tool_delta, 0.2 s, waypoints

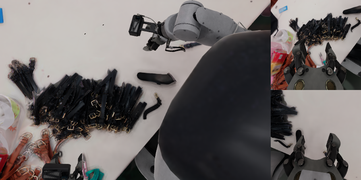R 50 783 326, -46 88 12, 26 0 97, 78. L -219 696 -118, -7 58 81, 98 19 -5, 62. Camera 931, 0 99 15, 100 0 0

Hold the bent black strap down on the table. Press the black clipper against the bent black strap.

R470439503501471490501 L519580563472485526499
